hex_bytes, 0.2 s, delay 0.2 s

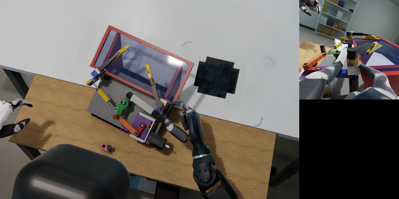R 49 1131 479, -86 4 50, 45 -39 80, 31, tips 2 89 168, 1 140 182, -12 97 120, -32 101 120, -51 103 119. L -346 1101 457, 64 69 34, 18 -57 80, 35, tips -13 107 156, -14 163 162, 5 116 106, 20 117 104, 41 119 105. Camera 1315, 0 91 41, 100 0 0

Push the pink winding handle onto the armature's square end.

7F37FB7F57FE80D7F495C8008008008008008008008008008008008008008008008008008008008008008F0800800800800800800800800800800800800800800800
